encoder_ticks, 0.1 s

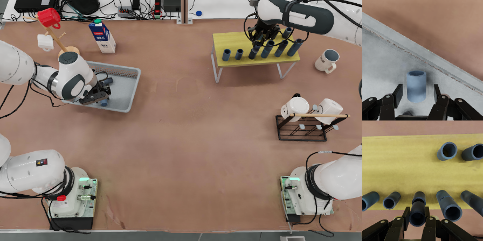R joints 19 15 1 -102 1 116 15, 583 -315 262, -3 -1 -100, 8 -100 1, 30. L joints 14 16 -22 -149 21 164 135, 428 449 27, 0 0 -100, -34 94 -1, 57. Camera -91 18 1046, 36 1 -93, 0 -100 -1
2263,2223,2059,889,2059,3363,2222,30,2212,2234,1803,358,2282,3908,3583,57

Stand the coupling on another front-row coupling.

2266,2227,2057,887,2051,3378,2234,0,2193,2254,1823,374,2304,3909,3563,57
